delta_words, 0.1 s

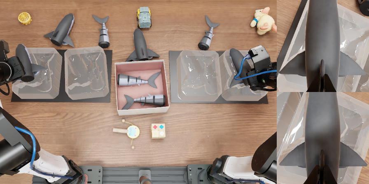R 421 776 319, 1 91 42, 92 -17 34, 5. L -411 771 329, 1 90 43, 92 -18 35, 5. Camera 907, 1 95 31, 100 -1 0

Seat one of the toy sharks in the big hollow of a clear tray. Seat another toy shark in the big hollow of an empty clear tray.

R left 2 down 14 away 4 tipaway 1 close 5 L right 1 down 19 tipaway 0 close 5
